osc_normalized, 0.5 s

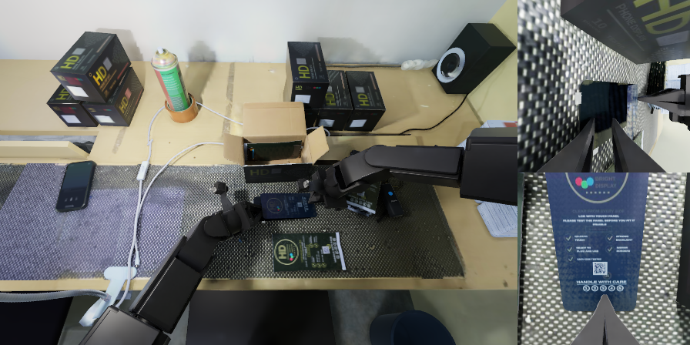R 455 -143 18, -3 37 -93, 100 9 0, 0. L 431 8 22, 46 -72 -52, 5 -56 83, 17. Base. Camera 218 26 624, 48 -3 -88, -3 -100 2

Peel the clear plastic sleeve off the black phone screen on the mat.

[0.000, 0.000, 0.000, 0.000, 0.000, 0.000, 1.00, -0.002, 0.013, -0.003, -0.008, 0.002, 0.006, 0.96, 0.000, 0.000, 0.000]
